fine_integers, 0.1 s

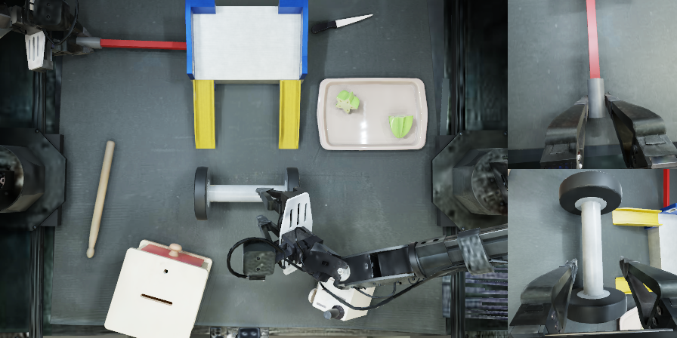R -46 -23 104, 39 58 -71, 87 0 48, 50. L 274 327 31, 0 -60 -80, -100 -2 1, 19. Camera -1 1 854, 3 -1 -100, 1 -100 1
-4594,-2305,10429,-18335,-21668,-11530,4955,27391,32701,3124,18686,-18310,6144,1908

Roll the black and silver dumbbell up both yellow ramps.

-4599,-2293,10421,-18327,-21675,-11527,5029,27351,31964,2811,18771,-18206,5996,0
